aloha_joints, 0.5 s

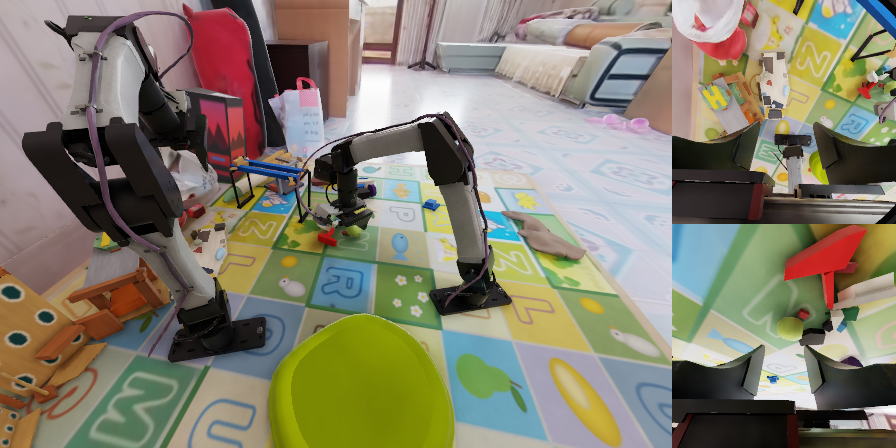R joints 44 119 95 -69 0 -73, 291 -73 59, -4 -3 -100, 88 46 -5, 62. L joints 11 85 110 -88 4 9, 270 356 300, 45 2 -89, 3 -100 -1, 87. Camera -300 100 550, 76 -14 -63, -17 -98 0
[0.199, 1.488, 1.919, -1.537, 0.074, 0.153, 1.00, 0.776, 2.081, 1.665, -1.208, 0.000, -1.280, 0.71]

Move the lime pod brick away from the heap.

[0.199, 1.488, 1.919, -1.537, 0.074, 0.153, 1.00, 0.789, 2.085, 1.669, -1.165, 0.000, -1.290, 0.71]
